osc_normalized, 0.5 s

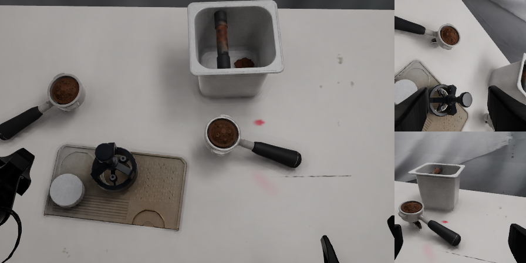R 187 -254 198, 96 23 -16, 24 -97 1, 100. L 279 244 274, 73 -12 -67, 44 -67 60, 55. Camera 100 -9 899, 35 -1 -94, -3 -100 0

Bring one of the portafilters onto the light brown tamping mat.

[0.000, 0.000, 0.000, 0.000, 0.000, 0.000, -1.00, 0.328, 0.057, -0.100, -0.236, 0.291, 0.399, -0.08]
